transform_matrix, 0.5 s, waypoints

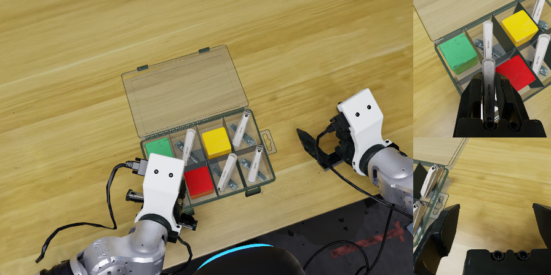R 298 -217 78, 78 24 -58, 29 -96 -2, 80. L 272 37 67, 63 -37 -68, -51 -86 0, 14. Camera 85 38 918, 27 -8 -96, -27 -96 0
right matrix: 0.557 0.286 0.779 0.298 0.153 -0.958 0.242 -0.217 0.816 -0.016 -0.578 0.078; gripper: 0.080
left matrix: 0.584 -0.508 0.633 0.272 -0.347 -0.861 -0.371 0.037 0.734 -0.003 -0.679 0.067; gripper: 0.014

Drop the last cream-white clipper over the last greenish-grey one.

right matrix: 0.555 0.277 0.785 0.300 0.154 -0.961 0.230 -0.221 0.818 -0.007 -0.576 0.080
left matrix: 0.580 -0.504 0.640 0.273 -0.345 -0.864 -0.367 0.038 0.738 -0.008 -0.675 0.069; gripper: 0.000
